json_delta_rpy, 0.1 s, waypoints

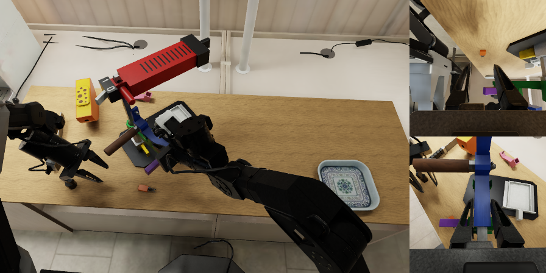R 381 131 187, 51 72 -47, 81 -59 -2, 24. L 319 289 112, -10 -61 -79, 99 -15 -1, 34. Camera 40 -6 774, 53 4 -85, 7 -100 0

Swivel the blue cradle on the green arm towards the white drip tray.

{"right": {"position": {"x": 15.8, "y": -10.9, "z": -1.9}, "rotation": {"roll": 0.0, "pitch": -0.1, "yaw": 7.0}, "grip": 0.24}, "left": {"position": {"x": 0.0, "y": 1.0, "z": 0.1}, "rotation": {"roll": 0.0, "pitch": -0.1, "yaw": 0.0}, "grip": 0.38}}
